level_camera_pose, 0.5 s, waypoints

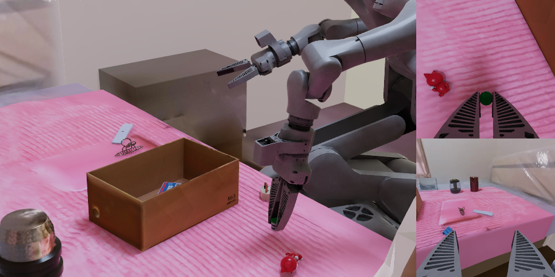R 58 671 2144, -90 37 -24, -27 -3 96, 119. L 163 781 1369, -18 98 -8, -39 1 92, 26. Camera 833, 0 38 92, 100 0 0
R515668786410537476473497596119 L541695592482598492461501592026

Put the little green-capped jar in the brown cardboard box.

L540687592481598492461500592000
